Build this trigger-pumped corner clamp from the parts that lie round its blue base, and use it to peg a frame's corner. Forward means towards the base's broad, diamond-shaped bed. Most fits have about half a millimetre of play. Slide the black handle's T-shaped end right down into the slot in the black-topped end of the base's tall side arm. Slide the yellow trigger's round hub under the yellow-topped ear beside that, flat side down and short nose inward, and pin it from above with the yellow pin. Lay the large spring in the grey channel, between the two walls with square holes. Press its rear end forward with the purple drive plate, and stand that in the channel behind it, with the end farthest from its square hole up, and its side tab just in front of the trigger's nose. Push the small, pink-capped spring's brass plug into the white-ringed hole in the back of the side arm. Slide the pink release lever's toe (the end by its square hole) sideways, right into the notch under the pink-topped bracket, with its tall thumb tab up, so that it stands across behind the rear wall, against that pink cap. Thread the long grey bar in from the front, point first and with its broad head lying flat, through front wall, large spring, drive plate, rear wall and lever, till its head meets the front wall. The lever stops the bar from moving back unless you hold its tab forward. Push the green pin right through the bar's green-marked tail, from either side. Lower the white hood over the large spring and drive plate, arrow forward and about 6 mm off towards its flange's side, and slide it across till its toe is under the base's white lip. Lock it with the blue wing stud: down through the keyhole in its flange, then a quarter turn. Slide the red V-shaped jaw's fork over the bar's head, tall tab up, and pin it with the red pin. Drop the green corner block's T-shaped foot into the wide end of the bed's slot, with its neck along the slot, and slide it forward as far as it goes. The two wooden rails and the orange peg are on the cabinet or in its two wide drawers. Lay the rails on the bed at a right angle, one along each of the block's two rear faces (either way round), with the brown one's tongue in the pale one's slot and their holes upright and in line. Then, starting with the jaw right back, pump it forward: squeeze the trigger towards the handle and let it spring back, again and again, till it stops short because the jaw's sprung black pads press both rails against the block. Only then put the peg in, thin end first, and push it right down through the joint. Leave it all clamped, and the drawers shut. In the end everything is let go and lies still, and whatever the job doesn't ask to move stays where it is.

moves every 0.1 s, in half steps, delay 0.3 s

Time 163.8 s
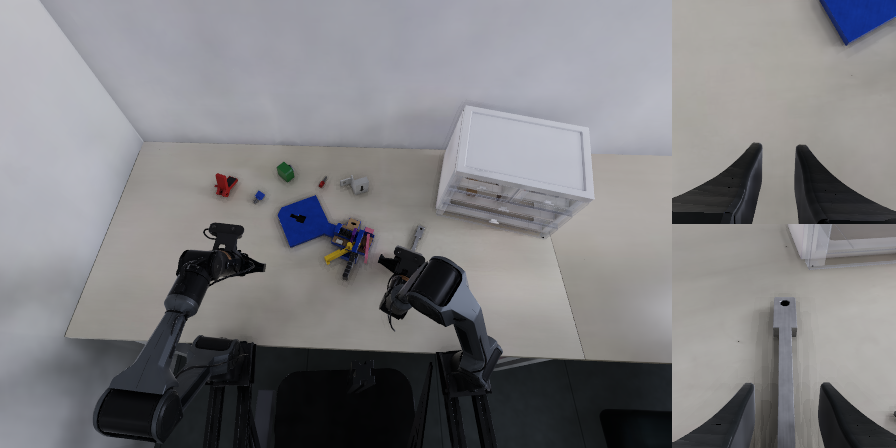C562 R552746350536550579591500458035 L435714332507592538599500484017

R503510514
R503508514
R505510514
R507510516
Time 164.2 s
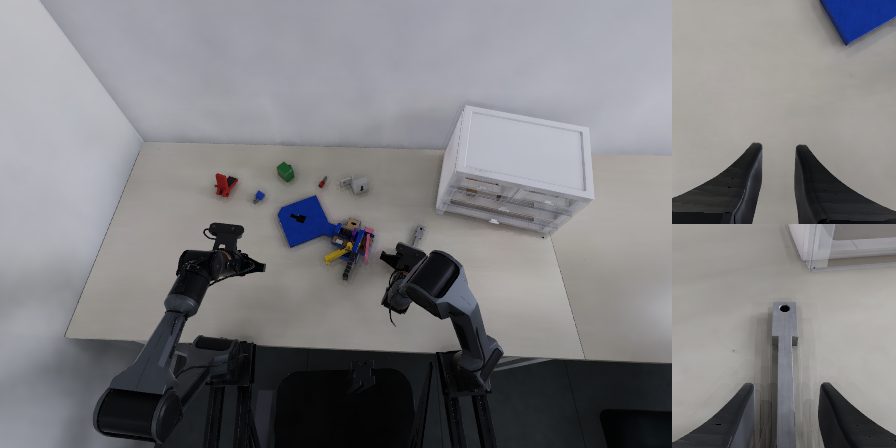C562 R554748353536550579591500458035 L435714332507592538599500484017

R507512516
R503508510
R500506506
R498504502
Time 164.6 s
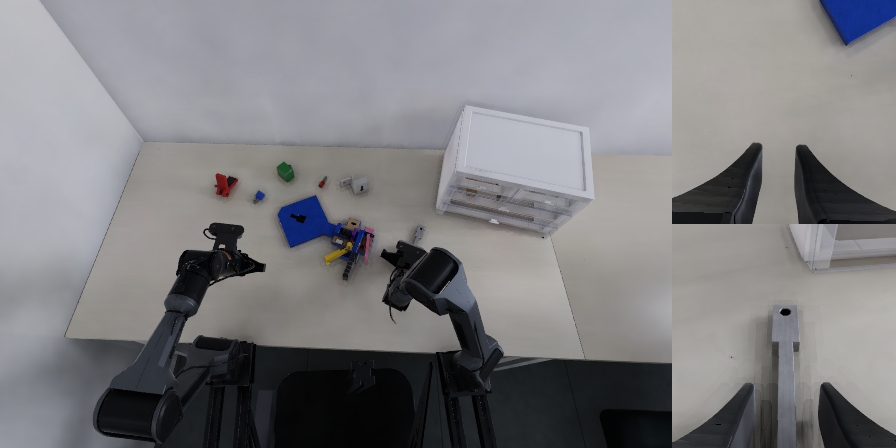C562 R555749355536550579591500458035 L435714332507592538599500484017

R500504502
R500504502
hold
hold
hold
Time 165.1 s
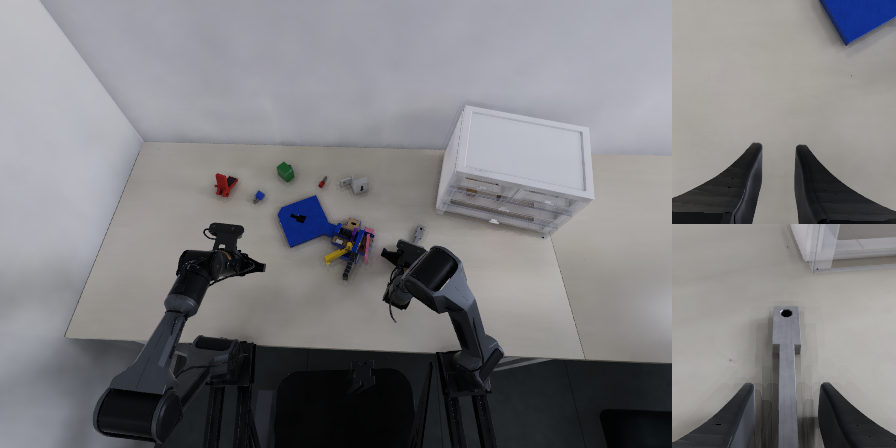C562 R555750356536550579591500458035 L435714332507592538599500484017

R500502500500500500465
R500502500500500500465
R500502500500500500481
R500500500500500500491
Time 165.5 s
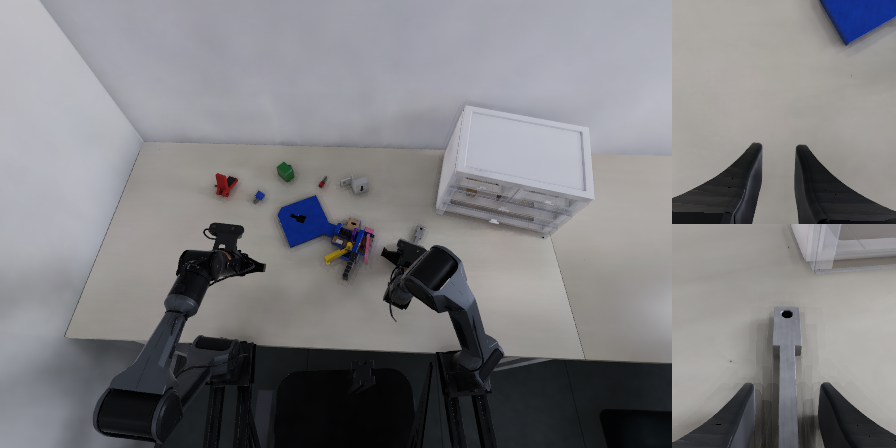C562 R555750357536550579591500459027 L435714332507592538599500484017

R500500500500500500491
R500500500500500500491
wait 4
R500484500 L490498531508504508500
R498466500 L481494559517508515500
R498458500 L478492573521508519500
R490456505503498510491 L478486585527512521500
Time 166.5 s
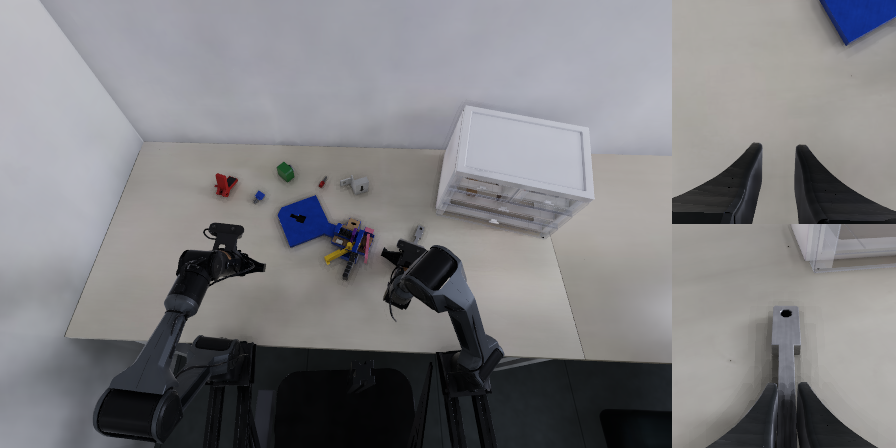C562 R555750357536550579591500459010 L434714332506592538599500484017

R480462509505496518491 L481484593529516523500
R480470509505496518491 L486482585527514519500
R469474512507492524491 L490480589527518519506
R457474516508490532491 L495480592529522519506
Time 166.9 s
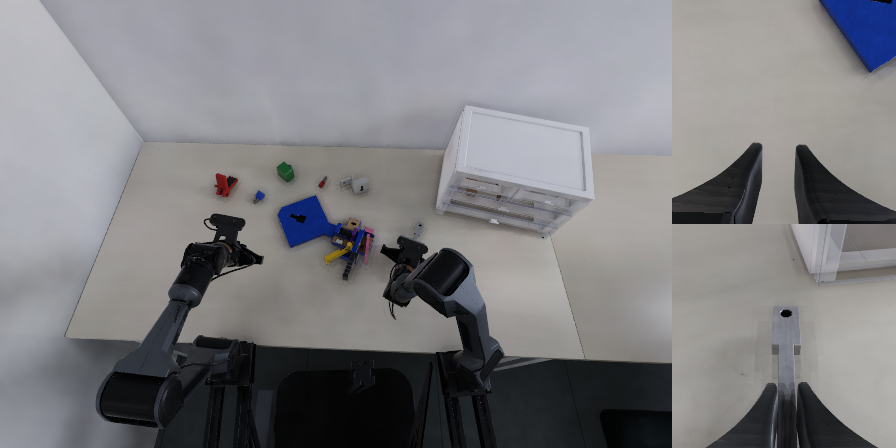C562 R553745357534550580591503459010 L431715341499589546597511480017

R461478514508492530491 L498482578525518517500
R455476514508490534491 L504482582527522517500
R447470517508490538491 L510482588529526519500
R459472514506492530491 L512484572523522513500
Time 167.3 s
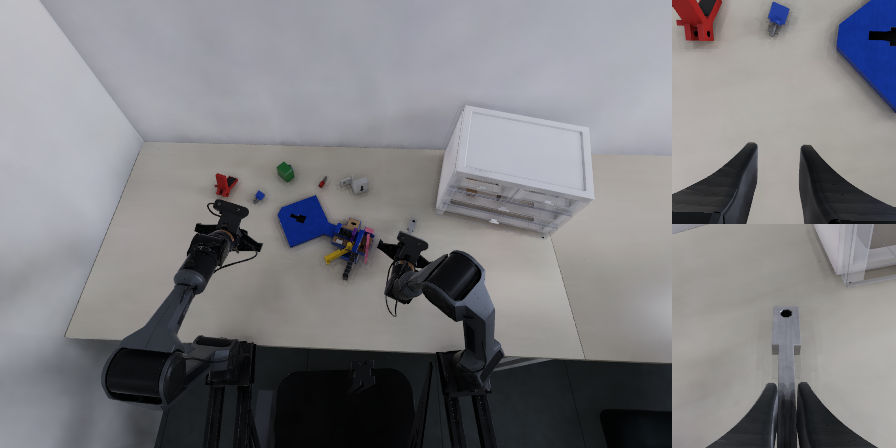C562 R548742360524552582591517463010 L429713354496581558593524473023

R453468514506490534491 L520484573525524513500
R445462515506488540491 L526484579527530513500
R435454513504486548491 L538486584529538515506
R430448512505484550491 L548486584529540513506
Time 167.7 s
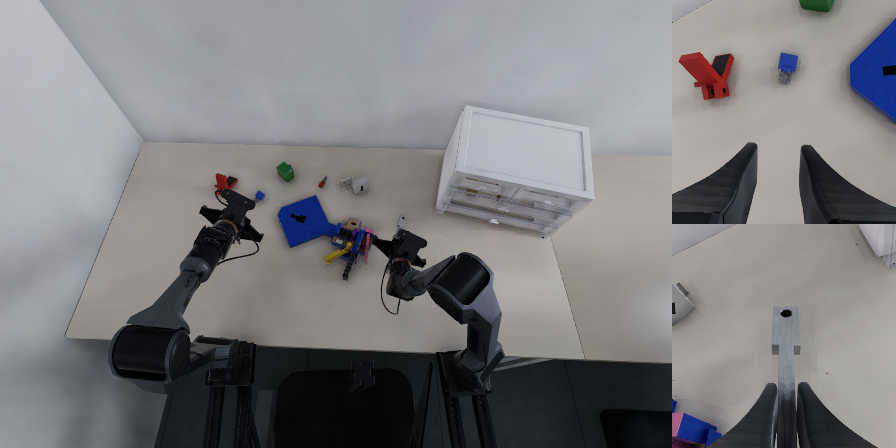C562 R541740361511554584588533467010 L430712365497573568587536466023

R430444508500484548491 L556490575529544513506
R430442504498484548491 L562494569529544511500
R434440495496482546491 L567498559526546507500
R435436491492482546491 L571500552524548505500
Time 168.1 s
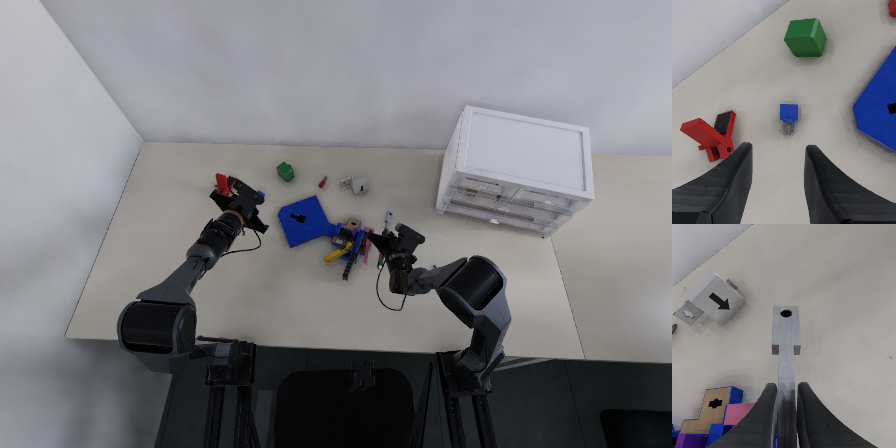C562 R532736363492554584580554473010 L436711377506564577577546456029

R441432485488482547491 L576504540522548501500
R445430481486482545491 L580508530520548499500
R459430474482486541491 L581512518516548495506
R468428470480488535491 L581514512516550493506
